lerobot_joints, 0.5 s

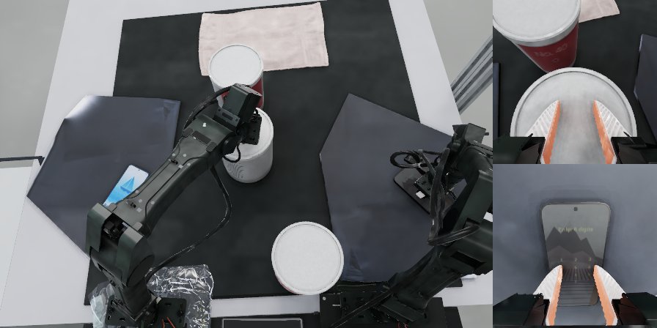R joints -29 111 67 -44 0 -67, 294 -456 33, 2 -1 -100, 61 -79 2, 41. L joints -32 112 99 -42 -12 -19, 433 21 208, 58 -15 -80, -24 -97 1, 42. Camera 17 -33 957, 38 7 -92, -2 -100 -8
{"right_j1.pos": -28.6, "right_j2.pos": 111.0, "right_j3.pos": 66.6, "right_j4.pos": -44.0, "right_j5.pos": -0.5, "right_j6.pos": -67.1, "right_grip.pos": 45, "left_j1.pos": -31.9, "left_j2.pos": 111.6, "left_j3.pos": 99.0, "left_j4.pos": -41.9, "left_j5.pos": -11.6, "left_j6.pos": -18.5, "left_grip.pos": 46}

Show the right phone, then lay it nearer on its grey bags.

{"right_j1.pos": -28.6, "right_j2.pos": 111.0, "right_j3.pos": 68.9, "right_j4.pos": -47.8, "right_j5.pos": -0.9, "right_j6.pos": -67.2, "right_grip.pos": 82, "left_j1.pos": -31.8, "left_j2.pos": 111.8, "left_j3.pos": 98.2, "left_j4.pos": -43.4, "left_j5.pos": -11.2, "left_j6.pos": -18.6, "left_grip.pos": 45}
